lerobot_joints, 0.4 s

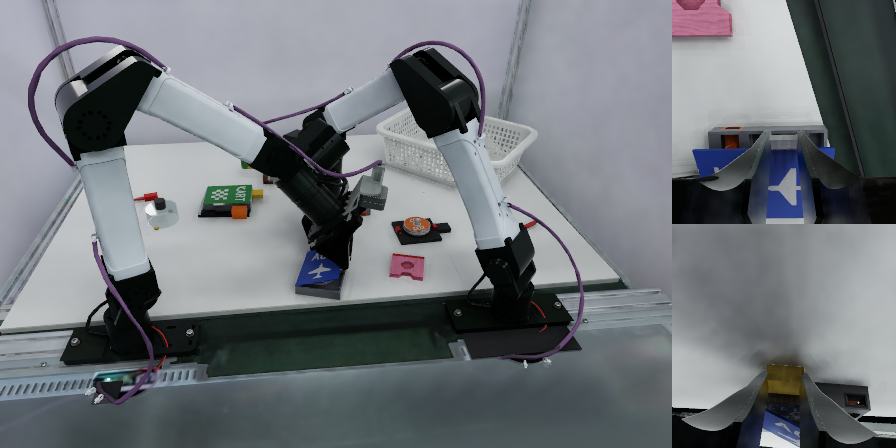R joints 46 122 87 -58 -10 60, 211 -6 13, -18 7 -98, -26 -97 -3, 24. L joints -65 91 53 -17 25 32, 104 -47 68, -19 -65 -73, -96 27 1, 22. Camera -575 52 607, 82 -9 -56, -11 -99 0
{"right_j1.pos": 46.1, "right_j2.pos": 122.2, "right_j3.pos": 87.2, "right_j4.pos": -58.5, "right_j5.pos": -9.6, "right_j6.pos": 60.4, "right_grip.pos": 26, "left_j1.pos": -65.1, "left_j2.pos": 91.3, "left_j3.pos": 53.2, "left_j4.pos": -16.8, "left_j5.pos": 25.4, "left_j6.pos": 32.4, "left_grip.pos": 24}

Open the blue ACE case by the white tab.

{"right_j1.pos": 46.2, "right_j2.pos": 122.6, "right_j3.pos": 88.1, "right_j4.pos": -59.7, "right_j5.pos": -8.2, "right_j6.pos": 60.3, "right_grip.pos": 1, "left_j1.pos": -57.2, "left_j2.pos": 78.8, "left_j3.pos": 50.6, "left_j4.pos": -24.6, "left_j5.pos": 34.5, "left_j6.pos": 37.6, "left_grip.pos": 17}
